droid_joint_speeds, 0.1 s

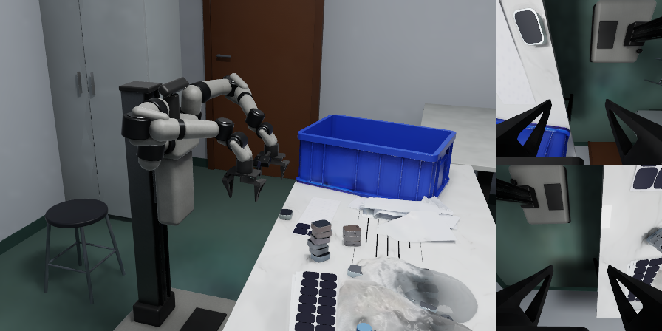R joints -83 74 -71 -134 7 52 -79, 383 -193 180, -3 -2 -100, 100 -3 -3, 89. L joints -76 73 -76 -138 7 54 -65, 369 176 117, 0 -1 -100, -100 0 0, 89. Torso joints 480. Base. Camera 915 -1692 871, -31 89 -34, 95 33 0

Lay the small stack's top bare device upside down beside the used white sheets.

[0.00, 0.00, 0.00, 0.00, 0.00, 0.00, 0.00, 0.01, 0.00, 0.00, 0.00, 0.00, 0.00, 0.00, 0.00, 0.01, 0.000, 0.053, -0.001, 0.00]
